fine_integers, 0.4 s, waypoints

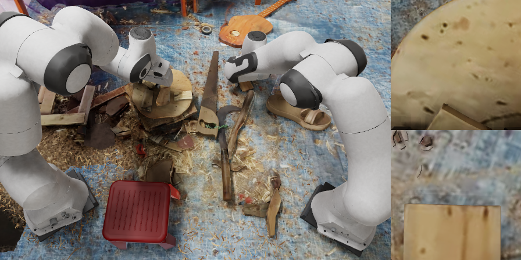R 571 -183 16, -1 1 -100, 42 -91 -1, 56. L 468 227 120, 2 4 -100, -24 -97 -4, 61. Camera -234 14 1115, 45 1 -90, 5 -100 1
57079,-18262,1599,-30611,-6673,195,5598,46755,22660,12027,-30772,3717,-226,6149

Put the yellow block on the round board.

56525,-15881,4943,-30656,-6762,38,5079,45758,22459,15218,-30776,3732,-214,6580
